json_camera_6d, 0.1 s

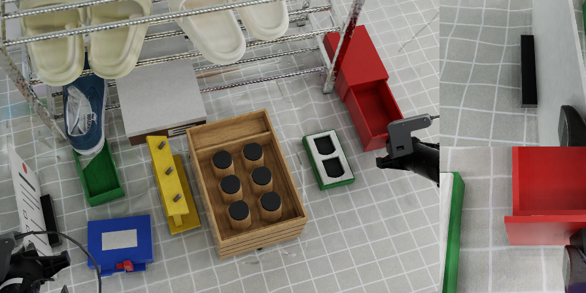R 377 2 1045, -16 -22 96, 97 -22 11, 10. L -332 183 843, -23 -29 93, 94 -31 14, 3. Camera 997, 0 -44 -90
{"right": {"position": [0.377, 0.002, 1.045], "rotation": [-0.189, -0.951, -0.243, 0.969, -0.221, 0.109], "gripper": 0.010}, "left": {"position": [-0.332, 0.183, 0.843], "rotation": [-0.244, -0.908, -0.341, 0.941, -0.306, 0.143], "gripper": 0.003}}

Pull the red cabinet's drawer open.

{"right": {"position": [0.377, 0.002, 1.043], "rotation": [-0.188, -0.952, -0.241, 0.969, -0.220, 0.111], "gripper": 0.000}, "left": {"position": [-0.332, 0.183, 0.843], "rotation": [-0.243, -0.908, -0.341, 0.941, -0.306, 0.143], "gripper": 0.000}}
